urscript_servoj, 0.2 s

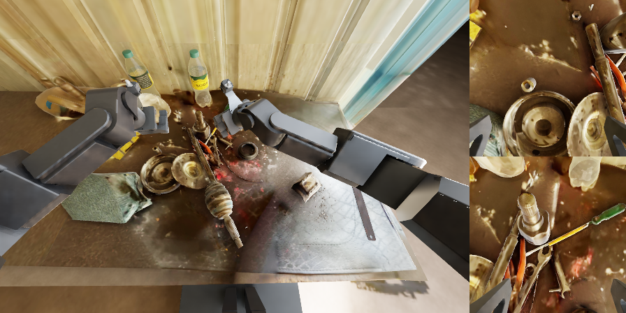R joints -43 16 67 -94 -44 -26 51, 596 52 169, 55 48 -68, 64 -77 -2, 85. L joints 31 -45 -43 109 40 51 -88, 537 291 180, 32 5 -95, 14 -99 0, 99. Torso joints 60. Base. Camera 218 30 572, 50 -1 -87, -1 -100 0
servoj([-0.7574, 0.2808, 1.1743, -1.6408, -0.7620, -0.4529, 0.8853]) # right
rq_move(39) # right
servoj([0.5471, -0.7794, -0.7459, 1.9106, 0.7046, 0.8973, -1.5362]) # left
rq_move(3) # left
set_torso([0.060])
set_base([0.000, 0.000, 0.0000])

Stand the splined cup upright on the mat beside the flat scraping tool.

servoj([-0.7495, 0.1986, 1.1738, -1.5193, -0.7477, -0.3518, 0.7481]) # right
rq_move(44) # right
